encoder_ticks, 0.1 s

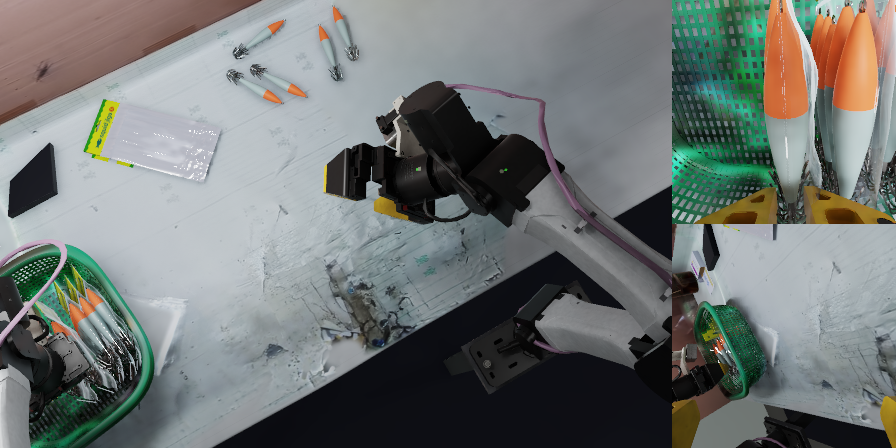R joints 15 69 59 -44 -31 57, 273 -149 210, 35 63 -69, -37 -59 -72, 94. L joints -2 92 67 -65 -4 -11, 273 312 96, -1 8 -100, 16 -98 -8, 13. Camera 58 3 1059, 22 -12 -97, -49 -87 0
2217,2836,2721,1550,1694,2691,94,2021,3096,2806,1304,1998,1918,13

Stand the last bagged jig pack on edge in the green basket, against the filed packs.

2215,2838,2719,1564,1714,2697,94,1972,3120,2828,1290,1965,1845,0
